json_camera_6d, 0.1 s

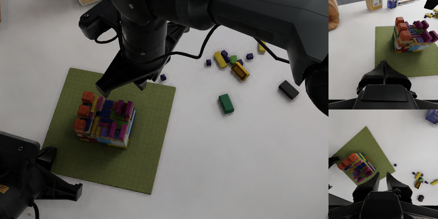R -31 -49 687, -3 39 92, 73 -62 29, 18. L -184 73 709, 23 -38 90, 96 26 -14, 0. Camera 688, -2 -40 -92
{"right": {"position": [-0.031, -0.049, 0.687], "rotation": [-0.685, -0.676, 0.270, 0.728, -0.622, 0.289], "gripper": 0.018}, "left": {"position": [-0.184, 0.073, 0.709], "rotation": [0.180, -0.890, -0.419, 0.956, 0.259, -0.138], "gripper": 0.000}}

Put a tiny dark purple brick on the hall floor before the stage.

{"right": {"position": [-0.003, -0.070, 0.689], "rotation": [-0.822, -0.539, 0.185, 0.568, -0.749, 0.340], "gripper": 0.019}, "left": {"position": [-0.185, 0.078, 0.712], "rotation": [0.184, -0.902, -0.390, 0.956, 0.256, -0.141], "gripper": 0.000}}
